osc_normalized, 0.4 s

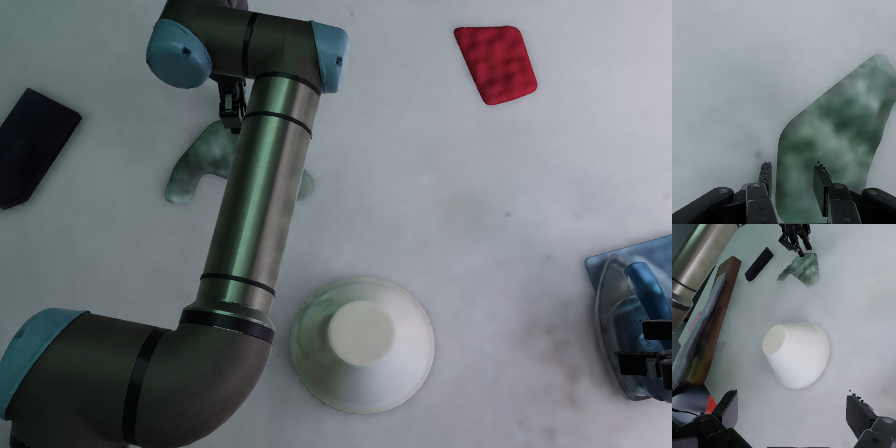R 426 -305 274, 13 78 -61, 43 -60 -68, 87. L 817 146 26, -28 1 -96, -96 1 28, 37. Camera 356 17 1074, 26 -1 -96, -4 -100 0

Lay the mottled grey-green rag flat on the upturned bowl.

[0.000, 0.000, 0.000, 0.000, 0.000, 0.000, -0.99, -0.004, 0.008, -0.018, -0.016, 0.003, -0.017, 0.16]
